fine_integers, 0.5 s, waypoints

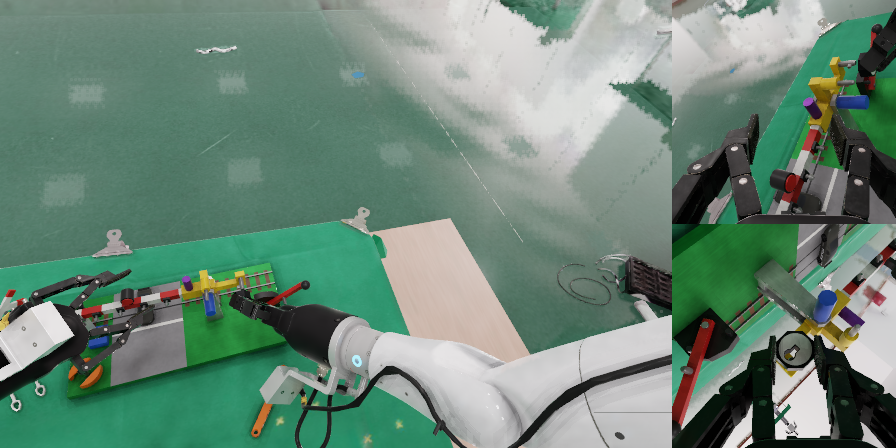R 566 -33 121, 65 54 -53, -1 71 71, 31. L 579 117 190, 61 -72 -34, -77 -43 -47, 59. Camera 231 -48 742, 59 -23 -77, -24 -97 9
56646,-3304,12092,3390,22745,9462,3075,57894,11747,19021,18615,-15532,16722,5858

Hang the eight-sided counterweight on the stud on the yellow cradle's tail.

56806,-3160,12282,3377,22718,9539,1768,57997,11612,19181,18605,-15546,16732,5928
